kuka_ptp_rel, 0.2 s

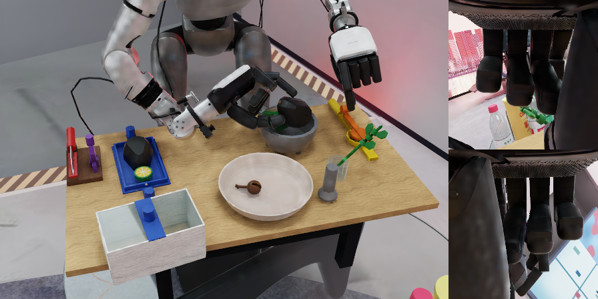R joints -50 -44 57 17 -108 23 -80, 130 98 296, 45 80 -39, -49 59 65, 46, tips 6 78 205, -10 178 199, -14 78 131, -32 79 122, -51 87 115. L joints 19 27 27 -25 72 -21 39, 170 235 302, 25 -24 -94, -81 48 -34, 28, tips -57 -96 195, -71 -170 185, -50 -79 119, -66 -78 108, -83 -83 96. Camera 949 -281 874, -76 22 -62, 28 96 0

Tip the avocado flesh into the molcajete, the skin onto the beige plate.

R: PTP_REL {A1 -2.13, A2 2.01, A3 1.96, A4 5.74, A5 -2.34, A6 7.86, A7 -3.45}
R: GRIP(34.1)
L: GRIP(34.4)
